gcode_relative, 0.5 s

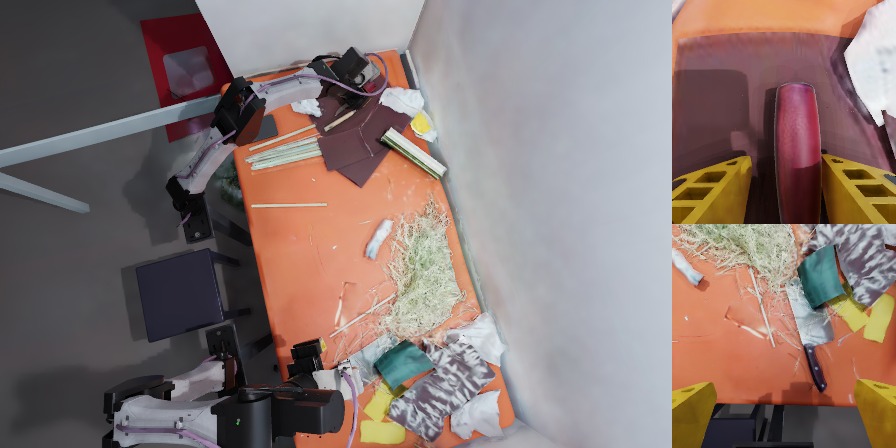R 281 -271 297, 44 1 -90, 1 -100 0, 89. L 576 448 20, 51 22 -84, 39 -92 0, 44. Camera 340 -128 1067, 5 18 -98, 96 -27 0

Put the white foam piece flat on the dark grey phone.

T1 G91 G1 X40.6 Y26.4 Z-125.7 A-1.5 B15.4 C8.1 S45.8
T2 G91 G1 X-11.0 Y-53.7 Z52.7 A-5.0 B2.1 C2.3 S44.4
